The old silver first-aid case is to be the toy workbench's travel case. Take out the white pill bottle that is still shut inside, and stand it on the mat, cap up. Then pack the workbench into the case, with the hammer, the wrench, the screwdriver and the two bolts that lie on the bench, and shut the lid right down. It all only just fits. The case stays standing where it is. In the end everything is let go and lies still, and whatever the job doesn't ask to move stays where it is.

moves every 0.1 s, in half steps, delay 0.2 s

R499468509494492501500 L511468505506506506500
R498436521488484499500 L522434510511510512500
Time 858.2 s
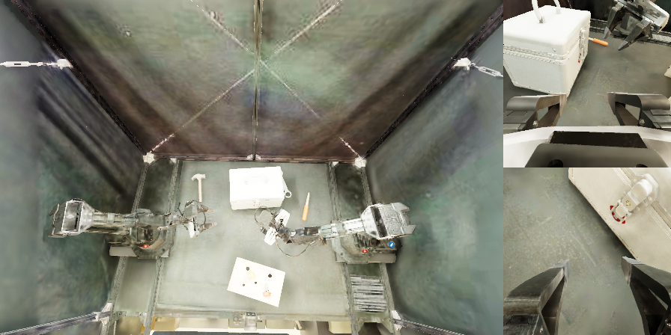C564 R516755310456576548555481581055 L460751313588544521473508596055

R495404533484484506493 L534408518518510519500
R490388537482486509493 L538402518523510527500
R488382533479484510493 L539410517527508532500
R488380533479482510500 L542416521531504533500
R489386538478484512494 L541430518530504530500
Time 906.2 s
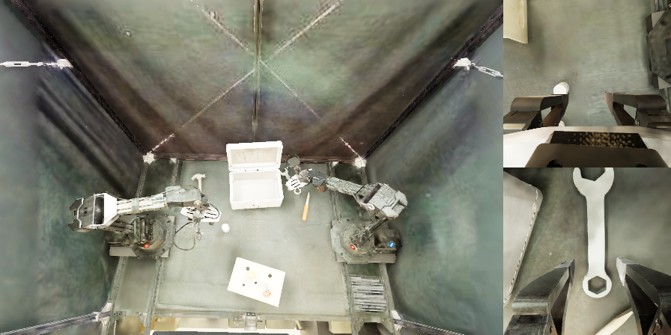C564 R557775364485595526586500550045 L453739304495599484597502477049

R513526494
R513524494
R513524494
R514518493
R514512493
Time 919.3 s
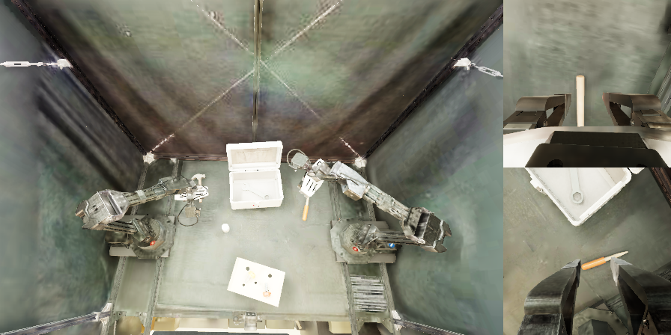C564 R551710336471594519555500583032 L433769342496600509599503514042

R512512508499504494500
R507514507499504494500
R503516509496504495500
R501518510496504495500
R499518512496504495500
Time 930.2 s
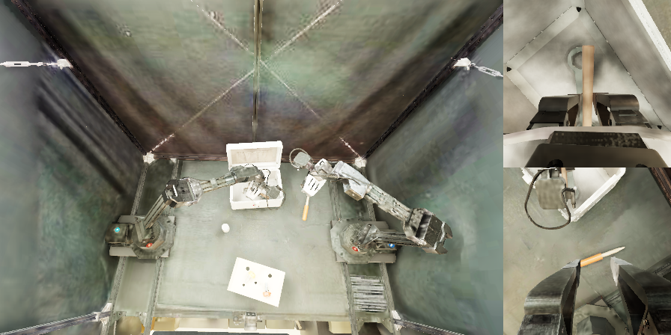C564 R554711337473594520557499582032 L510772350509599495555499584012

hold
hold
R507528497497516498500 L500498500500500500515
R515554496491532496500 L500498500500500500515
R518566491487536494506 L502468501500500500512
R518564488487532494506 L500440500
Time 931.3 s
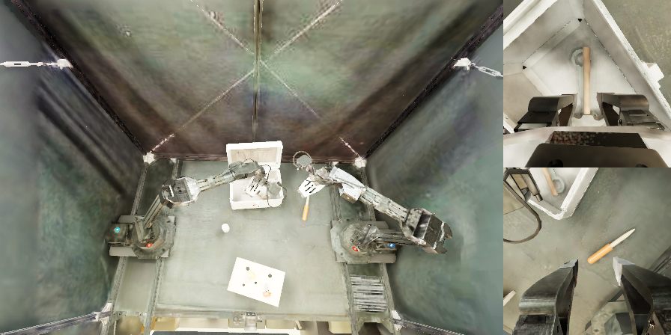C564 R557724337481597517579505560038 L510759349508600495556500583026

R513544492492516494507 L499436497499496497500
R516550491490522493507 L498430492
R517556489490526493500 L499418490499498494500
R514542493492518494500 L501440491
R514542493492516494500 L493468464
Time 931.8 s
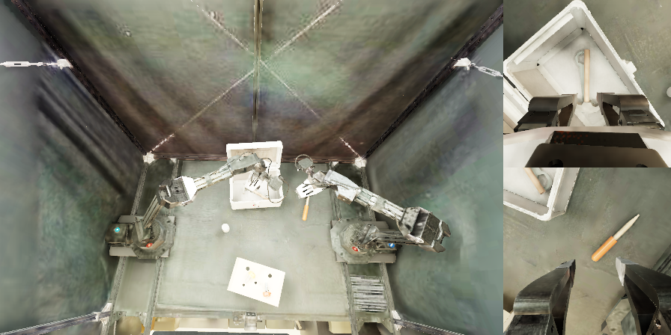C564 R559733336486598514589506546044 L510743349509599495555499584026

R514546493491522496500 L483488438498496496500
R519554493489526495500 L481494417
R516542494492518494500 L489502430
R516540494492518494500 L486510431497500498500
R517546492490522493500 L480516426
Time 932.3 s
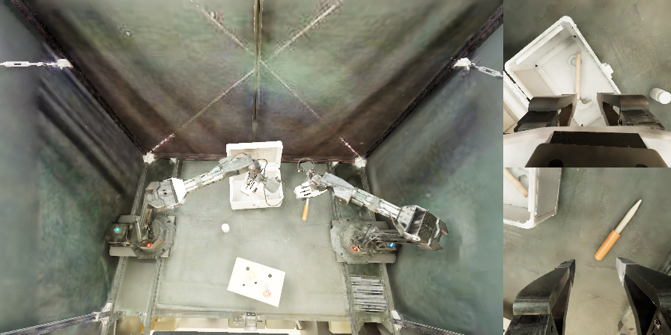C564 R561741335490599510595507530044 L506735341513599495553497585026

R520552492490526493500 L476516417
R517542492492520494500 L485516430497500501500
R517542492492520494500 L485516430497500498500
R517546492490522493500 L480520426
R520552492487526494500 L475518418
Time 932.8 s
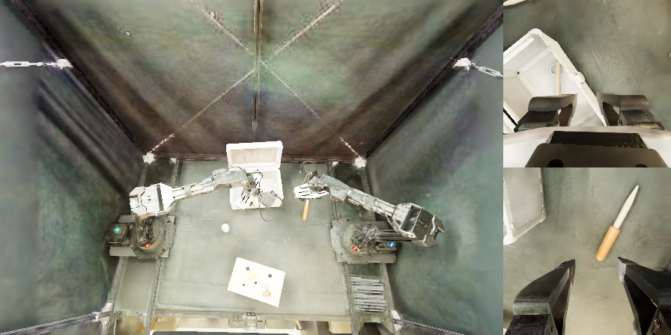C564 R563749334493600506599506514044 L502735327516599494552497585026

R517542492491518496500 L483518428497502501500
R518542491492520494500 L482520430497500501500
R519546489490522493500 L478520428
R519546489490522493500 L478520425498498499500
R518542491492520494500 L482520430
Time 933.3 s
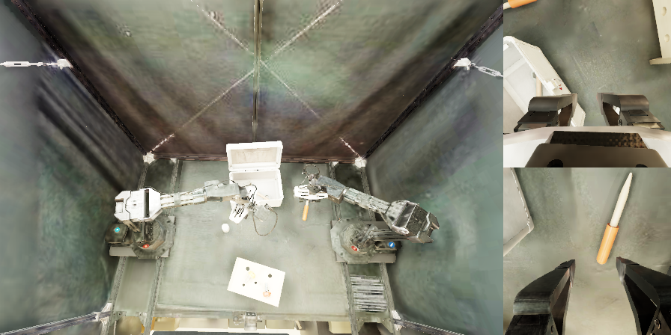C564 R565757334495600500600505497044 L497736313519598493550496586026

R516536491492518494500 L485520444
R518534491492516494500 L487520455499500502500
R517530489493514496500 L489522462
R516528491493512496500 L492520466
R514524490495508497500 L493520471
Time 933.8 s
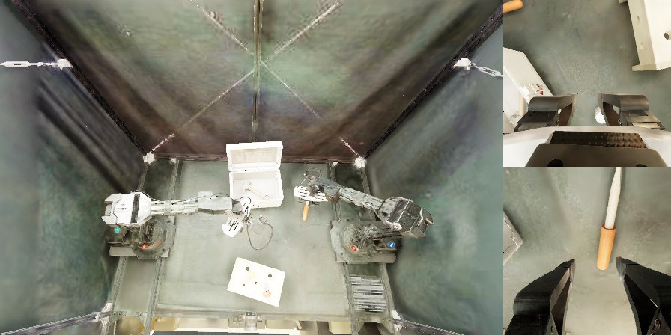C564 R567764333497600496599502483044 L494736301522597493550496587026

R516520491495508497500 L493520474
R514518490495508497500 L494520477
R516520491493508496500 L494520477498500503500
R514520490495506497500 L494520477
R514516490496506495500 L496520481
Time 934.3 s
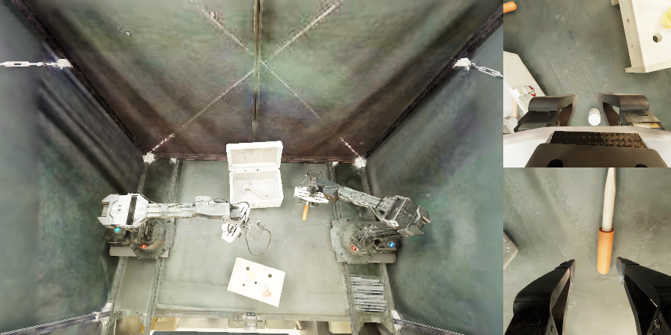C564 R568767333497600494597502477044 L492736297522597492550496587026

R513512492498504496500 L498520484
R513508492 L498520489
R513508492 L498518492
R513508492 L499518490
R511508491 L498516492
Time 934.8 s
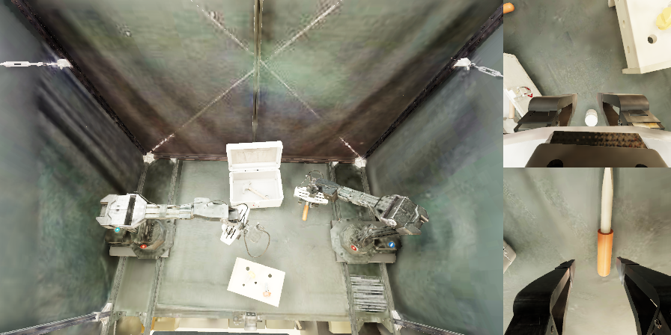C564 R568769333497600493596501474044 L492737295523597492549496587026

R509506494 L501516496
R505502496 L501514498
R504502498 L500508500
R504502498 L500504500
hold
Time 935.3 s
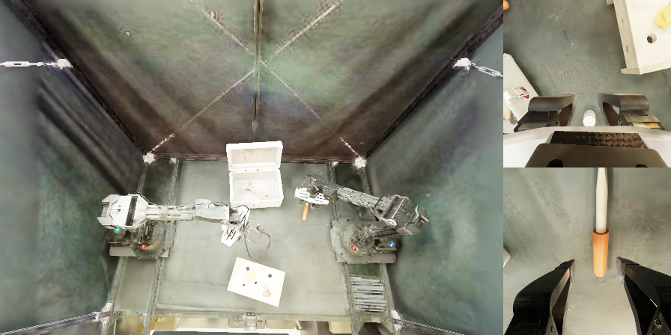C564 R570770332498600492596500474044 L492738294521597492550497587026

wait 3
R500512478
R499520461
R495522453
R492512466
R493514481
